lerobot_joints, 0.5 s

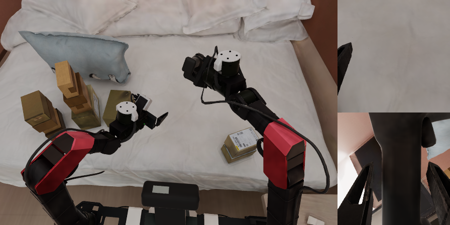R joints 29 119 -113 7 3 123, 507 -48 431, 81 51 -27, -50 37 -79, 44. L joints -31 105 -48 -39 0 4, 411 90 279, 80 -48 -36, -53 -85 -4, 97. Camera 3 -6 919, 52 6 -85, 8 -100 -2
{"right_j1.pos": 29.4, "right_j2.pos": 119.1, "right_j3.pos": -113.1, "right_j4.pos": 7.1, "right_j5.pos": 2.5, "right_j6.pos": 122.5, "right_grip.pos": 44, "left_j1.pos": -30.6, "left_j2.pos": 105.3, "left_j3.pos": -48.1, "left_j4.pos": -38.7, "left_j5.pos": 0.0, "left_j6.pos": 4.0, "left_grip.pos": 96}

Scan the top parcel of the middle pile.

{"right_j1.pos": 29.4, "right_j2.pos": 119.1, "right_j3.pos": -113.1, "right_j4.pos": 7.1, "right_j5.pos": 2.5, "right_j6.pos": 122.5, "right_grip.pos": 0, "left_j1.pos": -24.5, "left_j2.pos": 100.4, "left_j3.pos": -43.7, "left_j4.pos": -41.0, "left_j5.pos": 1.4, "left_j6.pos": 3.6, "left_grip.pos": 97}
